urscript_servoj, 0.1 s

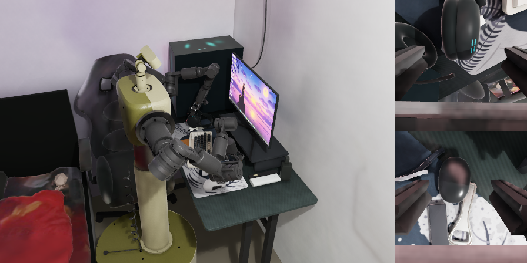R joints -48 99 41 -79 14 91 16, 476 -18 56, 39 15 -91, 57 -81 11, 64. L joints -140 -74 134 -75 -46 125 7, 420 447 120, -32 17 -93, -68 -72 10, 78. Camera -292 -1392 1320, 31 77 -56, 93 -37 0
servoj([-0.8357, 1.7292, 0.7229, -1.3721, 0.2418, 1.5886, 0.2755]) # right
rq_move(43) # right
servoj([-2.4420, -1.2952, 2.3465, -1.3076, -0.8063, 2.1859, 0.1161]) # left
rq_move(0) # left

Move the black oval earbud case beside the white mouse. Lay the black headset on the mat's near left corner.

servoj([-0.8381, 1.7238, 0.7261, -1.3822, 0.2465, 1.5880, 0.2752]) # right
rq_move(37) # right
servoj([-2.4431, -1.2934, 2.3484, -1.3076, -0.8100, 2.1853, 0.1161]) # left
